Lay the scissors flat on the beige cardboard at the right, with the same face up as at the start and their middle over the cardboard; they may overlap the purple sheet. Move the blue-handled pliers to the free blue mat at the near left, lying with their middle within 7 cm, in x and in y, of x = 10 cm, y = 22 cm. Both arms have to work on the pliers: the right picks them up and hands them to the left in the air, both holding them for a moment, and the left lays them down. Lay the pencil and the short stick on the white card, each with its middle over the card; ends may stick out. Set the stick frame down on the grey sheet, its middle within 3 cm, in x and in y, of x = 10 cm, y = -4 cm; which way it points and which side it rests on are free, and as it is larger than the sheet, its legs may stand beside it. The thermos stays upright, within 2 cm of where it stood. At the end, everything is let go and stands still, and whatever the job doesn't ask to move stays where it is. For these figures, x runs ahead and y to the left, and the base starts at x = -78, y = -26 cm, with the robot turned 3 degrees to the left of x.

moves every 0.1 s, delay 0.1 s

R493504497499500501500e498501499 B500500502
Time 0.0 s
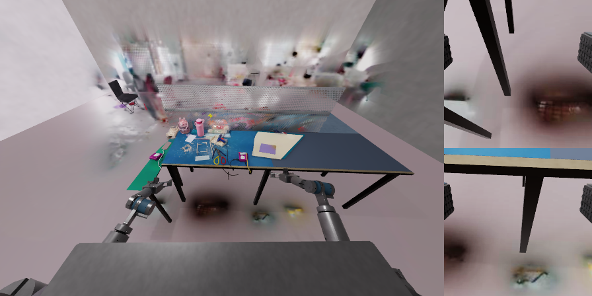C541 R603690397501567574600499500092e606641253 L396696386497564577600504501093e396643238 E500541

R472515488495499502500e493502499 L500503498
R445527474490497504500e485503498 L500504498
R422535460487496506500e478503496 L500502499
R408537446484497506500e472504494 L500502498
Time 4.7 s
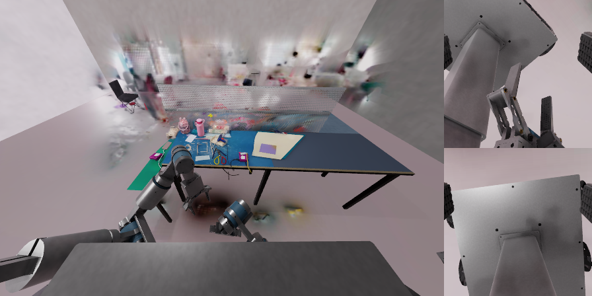C541 R505702303503598520599500487092e563638243 L474669321515598487570499571093e420625288 E500541

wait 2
B505501500
B510502500
B515503500
B518504499
B519505499
B519505500
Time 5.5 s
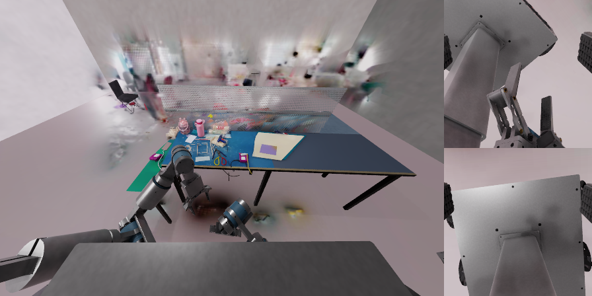C541 R499702305503598520599500487092e556638244 L468669323515598487570499571093e413625290 E500541

B519505500
B519505500
B519505499
B519505499
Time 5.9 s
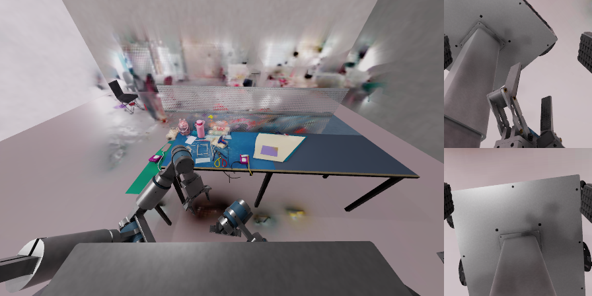C541 R505703305503598520599500486092e562639243 L474670323515598487571499571093e419626290 E500541

B519504500
B519504500
B519504500
B519505499
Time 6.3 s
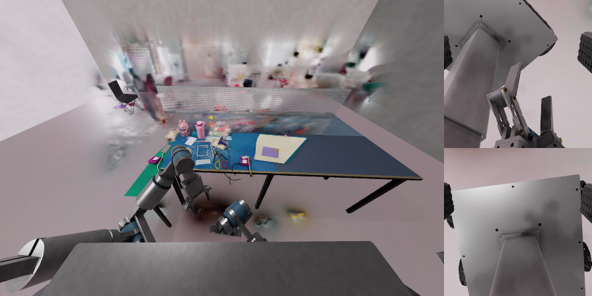C541 R507701305502598520599500488092e565637245 L476668323515598487569499572093e422624288 E500541

B519505499
B519505500
B519505500
B519505499
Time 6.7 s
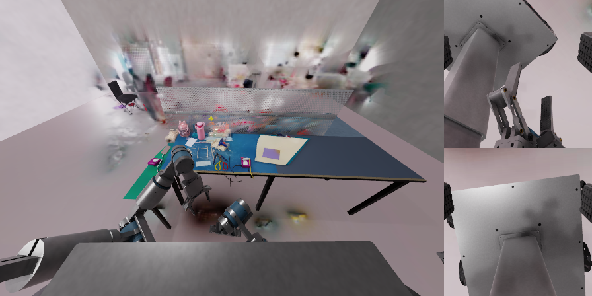C541 R507707304503598520599500485092e563643242 L476674323515598486572499570093e421630291 E500541

B519505499
B519505499
B519505499
B519504500
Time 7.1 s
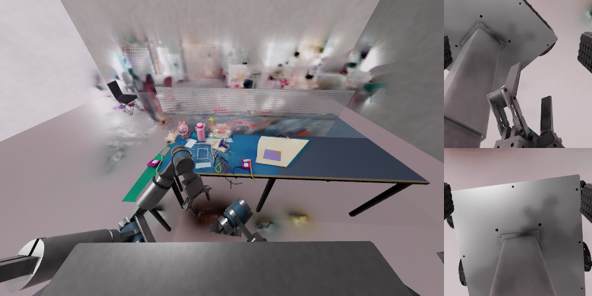C541 R503705305503598520599500486092e560640243 L473671323515598487571499570093e418627290 E500541

B518504500
B518504499
B518505499
B519505499
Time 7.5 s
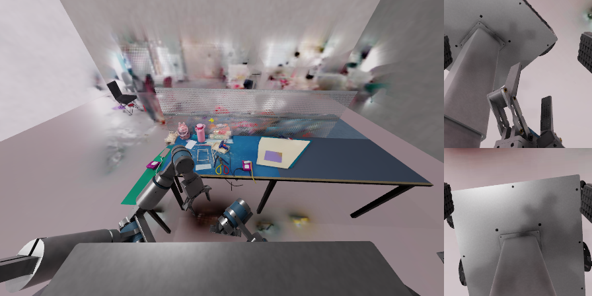C541 R508700305503598520599500487092e566636244 L477667323515598487570499571093e423623290 E500541

B519505499
B519505500
B519505500
B519505499
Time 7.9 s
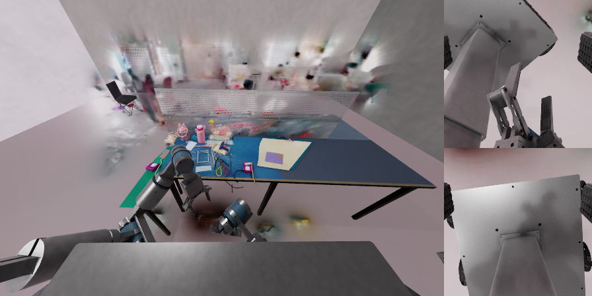C542 R505705303503598520599500486092e562641241 L474672321515598487571499570093e419628288 E500541

B519505499
B519505500
B519504499
B519504499
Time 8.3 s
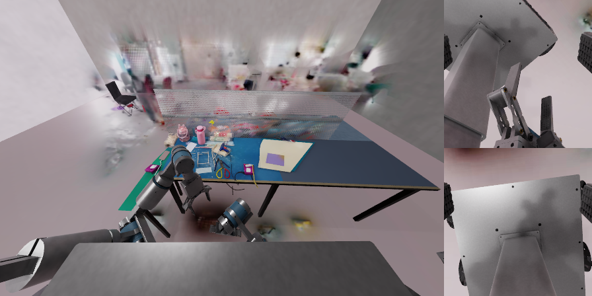C541 R506702303502598520599500488092e564638243 L474668321515598487569499572093e420625287 E500541

B519504500
B519505500
B519505499
B519505499
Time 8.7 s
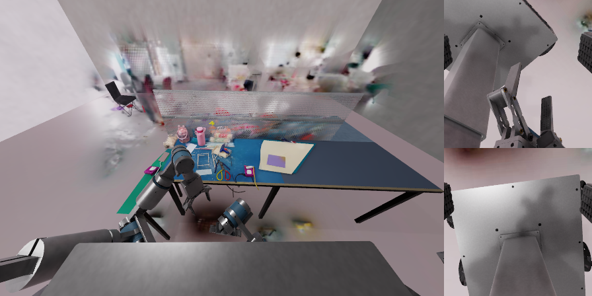C542 R506708307503598520599500487092e563644247 L475674325515598487570499571093e420631292 E500541

B519505499
B519505499
B519505500
B519505500
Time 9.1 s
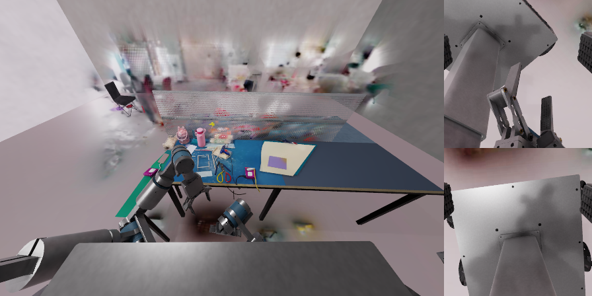C541 R506704308502598520599500488092e564640248 L475671326515598487570499572093e421627292 E500541

B519505499
B519504499
B519504500
B519504499
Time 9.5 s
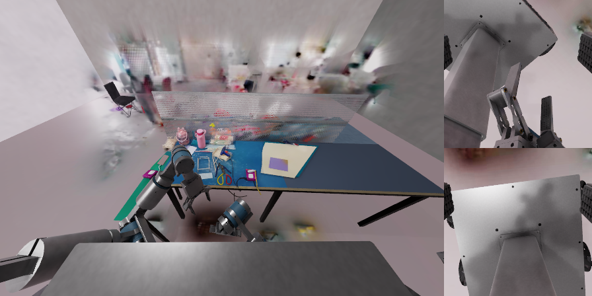C541 R505704305503598520599500487092e562639244 L473670323515598487570499571093e419626289 E500541

B519505499
B519505499
B519505499
B519505500
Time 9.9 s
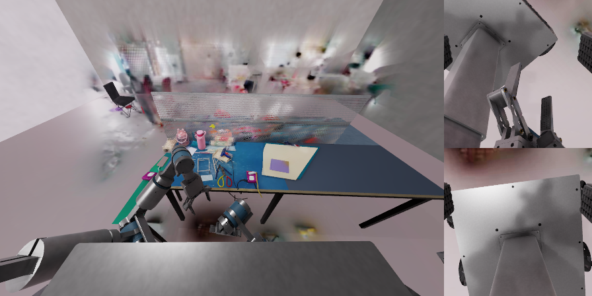C542 R501704302503598520599500487092e559639241 L470670320515598487570499572093e416626286 E500541

B518505500
B518505499
B518505499
B519505499
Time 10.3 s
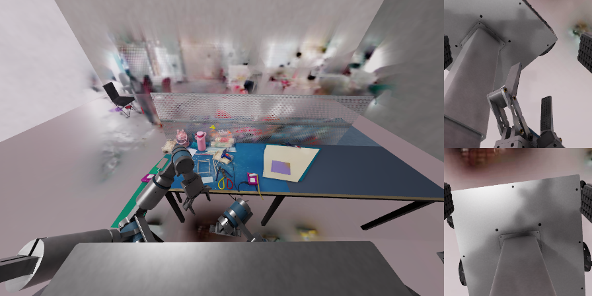C541 R502703305503598520599500487092e560639243 L472670323515598487571499571093e417626289 E500541

B519505499
B519504500
B519504500
B519504499
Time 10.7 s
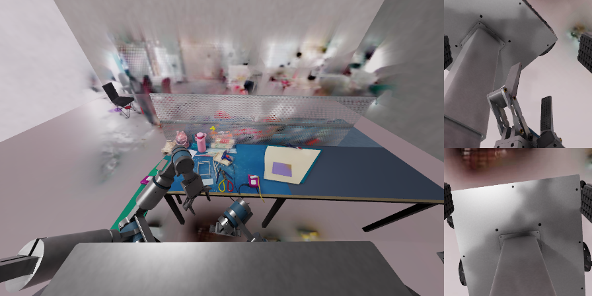C541 R501703306503598520599500486092e557639245 L470670325515598487571499570093e415626292 E500541

B519505499
B519505499
B519505500
B519505500
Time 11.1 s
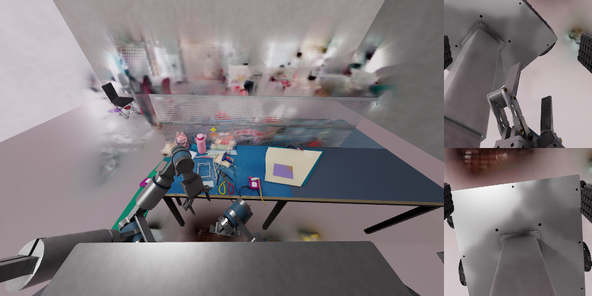C541 R503704306502598520599500489092e561640246 L471670324515598487569499572093e417627289 E500541

B519505499
B519505499
B519505499
B519505499
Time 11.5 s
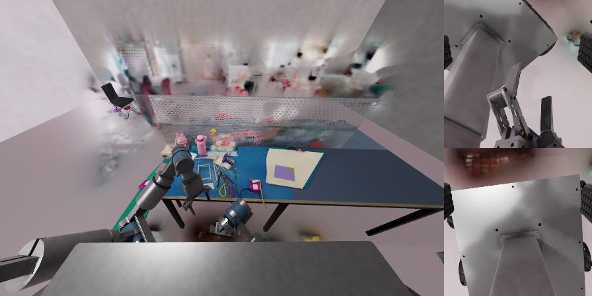C541 R508702303503598520599500487092e565638242 L477669321515598487570499571093e422625288 E500541

B519505500
B519504500
B519504499
B519504499
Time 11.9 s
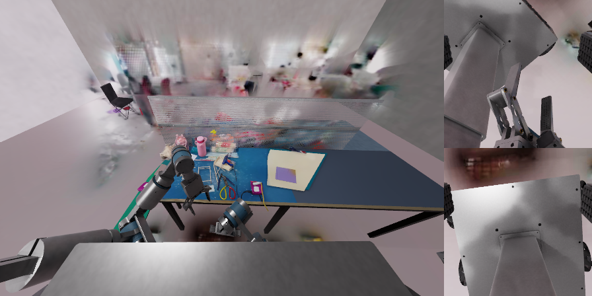C542 R506705303503598520599500487092e564640242 L475671321515598487570499571093e421628287 E500541

B519505499
B519505500
B519505500
B519505499
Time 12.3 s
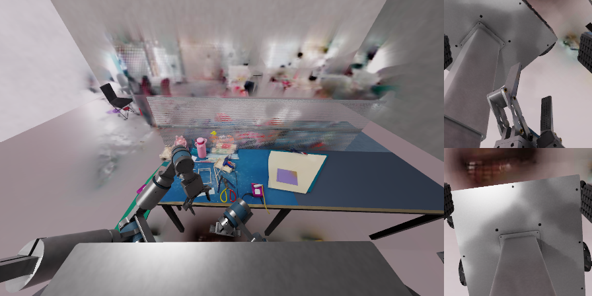C542 R504705302503598520599500487092e562641241 L473671320515598487570499571093e419628286 E500541

B518505499
B518505499
B518505499
B519505500
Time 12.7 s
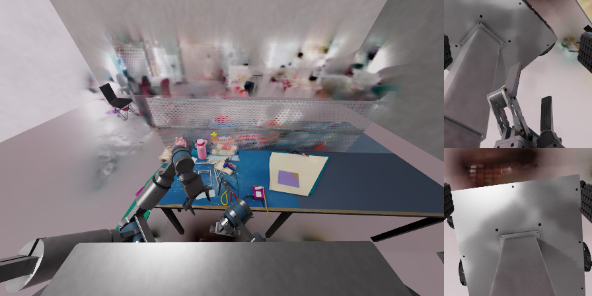C541 R505703304503598520599500488092e563639244 L474670322515598487570499572093e419626288 E500541

B519505500
B519504499
B519504499
B519504499
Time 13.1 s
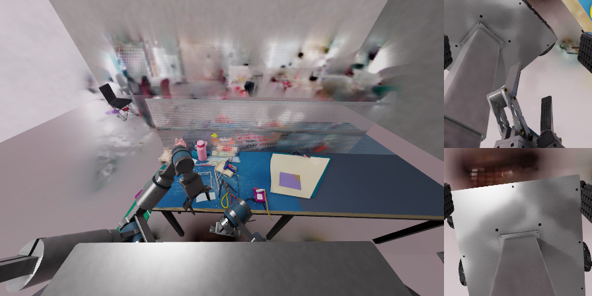C541 R505702305503598520599500487092e562637244 L474668323515598487571499571093e419625290 E500541

B519505499
B519505499
B519505500
B519505500
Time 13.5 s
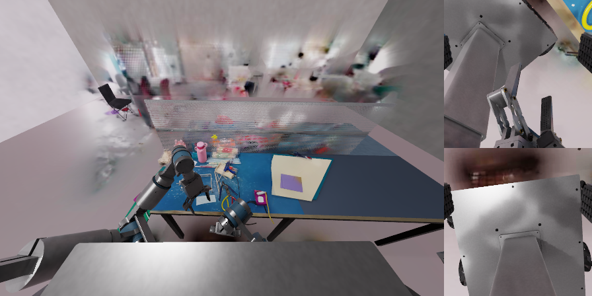C541 R502702303503598520599500487092e559638241 L471668320515598487570499571093e416625287 E500541

B519505499
B519505499
B519505499
B519505500
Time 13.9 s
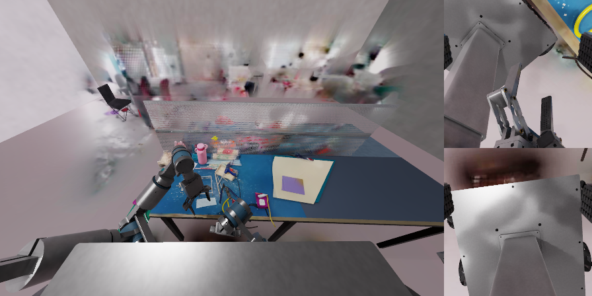C541 R506703304503598520599500488092e564639244 L475669322515598487570499572093e421626288 E500541

B519505500
B519504499
B519504499
B519504499
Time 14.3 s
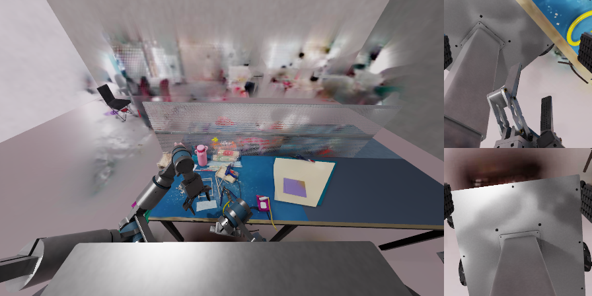C541 R507702303503598520599500488092e565638242 L476669320515598487570499572093e421625286 E500541

B519505500
B518505500
B518505499
B519505499
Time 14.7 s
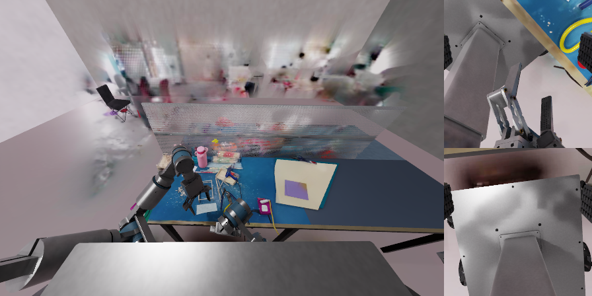C541 R505701302503598520599500487092e562637241 L473668320515598487570499571093e419624286 E500541

B519505499
B519505500
B519505499
B519505499
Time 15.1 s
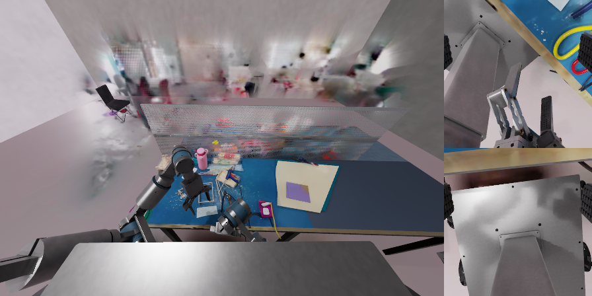C541 R503700304503598520599500487092e561635243 L472666322515598487570499571093e418622288 E500541

B519505500
B519504500
B519504499
B519504499
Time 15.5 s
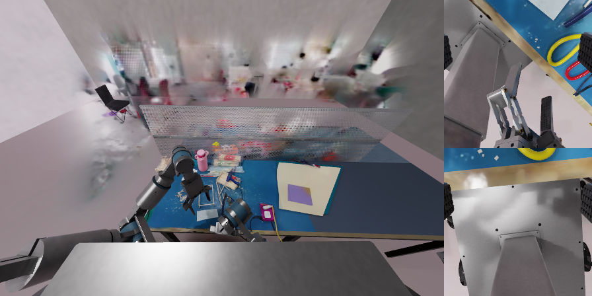C541 R510705307503598520599500487092e567640246 L479671324515598487570499571093e424628291 E500541

B519505499
B519505500
B519505499
B519505499
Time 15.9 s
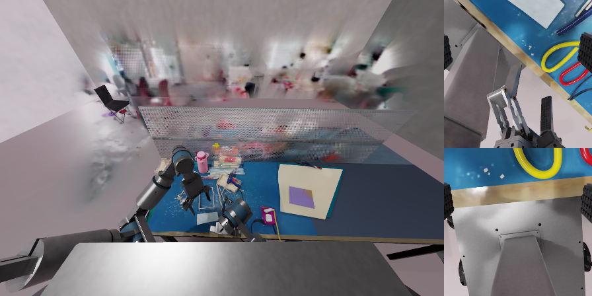C541 R507702305503598520599500487092e565638244 L476668323515598487570499572093e421625289 E500541

B519505499
B519505499
B519505500
B518505500
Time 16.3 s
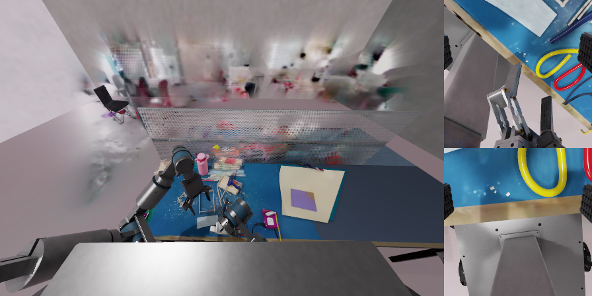C541 R502702301503598520599500486092e559638239 L472669319515598487571499570093e417625286 E500541

B518505499
B518504499
B519504499
B519504500
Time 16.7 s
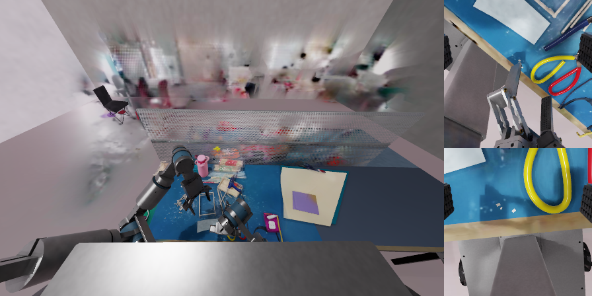C541 R507705302503598520599500487092e564641241 L476672320515598487570499571093e421628286 E500541

B519505500
B519505499
B519505499
B519505499
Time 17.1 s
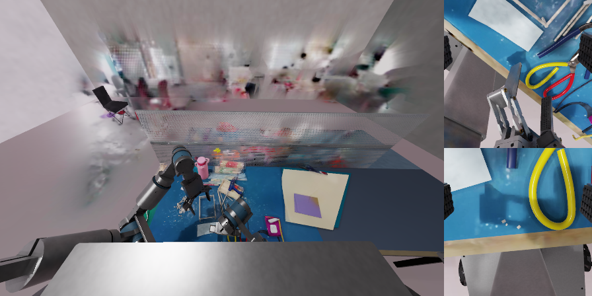C541 R504703302503598520599500486092e561638241 L473669320515598487571499571093e418626287 E500541

B519505499
B519505500
B519505500
B519505499
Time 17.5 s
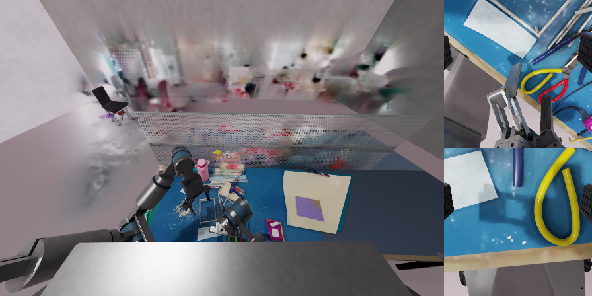C542 R505704301503598520599500487092e562640240 L474670319515598487570499571093e419627285 E500541

B519505499
B519504499
B519504499
B519504500
